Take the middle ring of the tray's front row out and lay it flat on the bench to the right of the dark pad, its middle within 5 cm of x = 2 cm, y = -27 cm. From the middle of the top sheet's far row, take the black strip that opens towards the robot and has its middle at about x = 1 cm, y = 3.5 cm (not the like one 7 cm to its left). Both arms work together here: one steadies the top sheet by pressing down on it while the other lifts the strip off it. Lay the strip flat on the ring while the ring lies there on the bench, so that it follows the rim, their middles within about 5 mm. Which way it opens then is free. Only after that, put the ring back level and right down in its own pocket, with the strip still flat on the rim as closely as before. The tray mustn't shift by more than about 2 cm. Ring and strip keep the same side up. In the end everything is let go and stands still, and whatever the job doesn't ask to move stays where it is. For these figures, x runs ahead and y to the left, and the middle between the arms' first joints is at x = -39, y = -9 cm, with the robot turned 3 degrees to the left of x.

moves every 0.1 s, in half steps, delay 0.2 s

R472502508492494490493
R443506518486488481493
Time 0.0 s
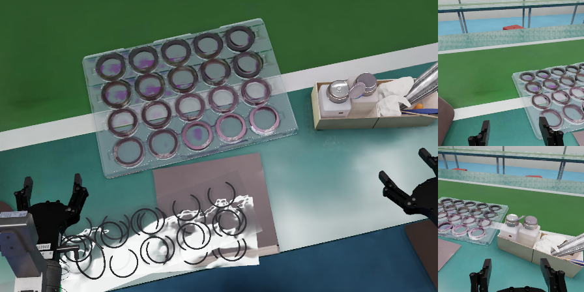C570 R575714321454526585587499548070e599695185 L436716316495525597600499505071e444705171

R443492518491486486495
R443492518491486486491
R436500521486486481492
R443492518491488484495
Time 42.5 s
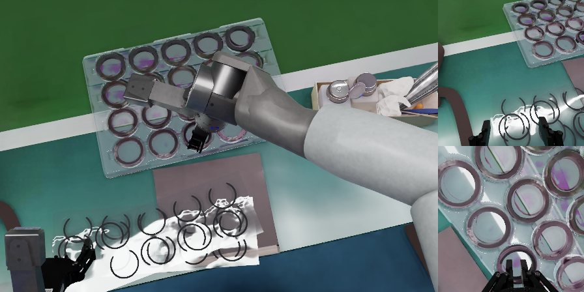C570 R492748345484598512534494594010e561650294 L438731292500565576600500501070e439700162

R503452503
R515448499500500500528
R528446494500500500528
R541448492502500500540
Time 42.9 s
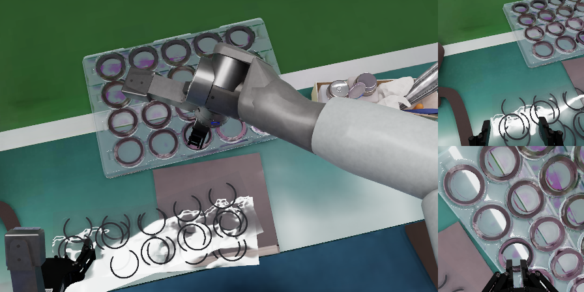C570 R492741344484598512534494594015e565646295 L438731292500565576600500501070e439700162

R543450489502500500536
R526470493500500500525e529464500
R506486499500500500510e502476500
R503496505
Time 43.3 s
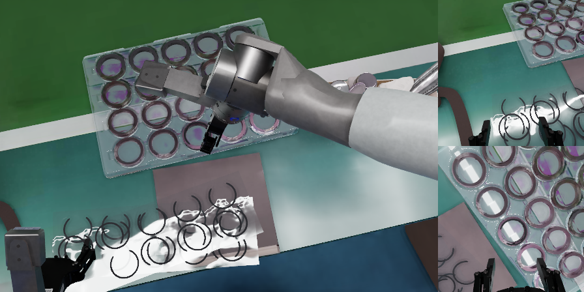C570 R499732342484598511535495594064e574641296 L438731292500565576600500501070e439700162

hold
hold
hold
hold
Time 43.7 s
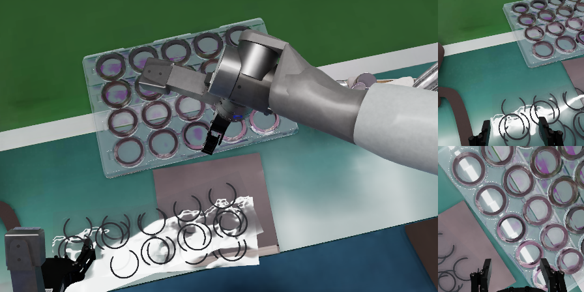C570 R500731342484598512535494594069e575638296 L438731292500565576600500501070e439700162

hold
hold
hold
hold
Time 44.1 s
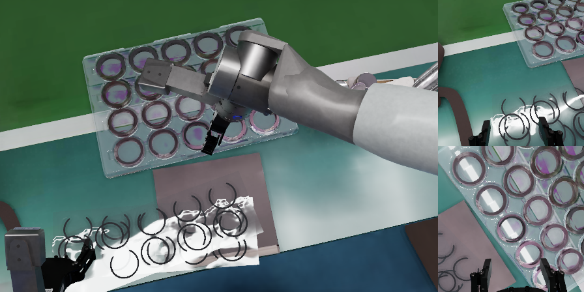C570 R500731342484598512535494594069e574638296 L438731292500565576600500501070e439700162

hold
hold
hold
hold
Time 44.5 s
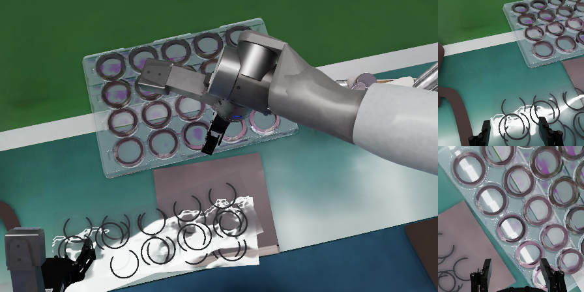C570 R500731342485598512535494594069e574638296 L438731292500565576600500501070e439700162

hold
hold
hold
hold
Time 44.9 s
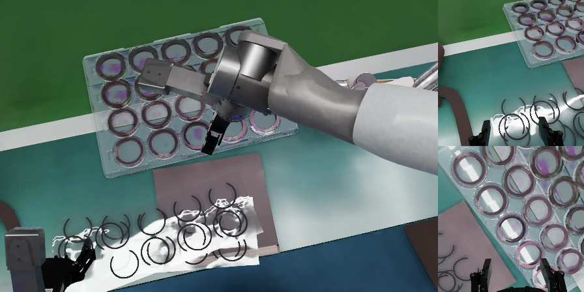C570 R500731342485598512535494594069e574638296 L438731292500565576600500501070e439700162

done
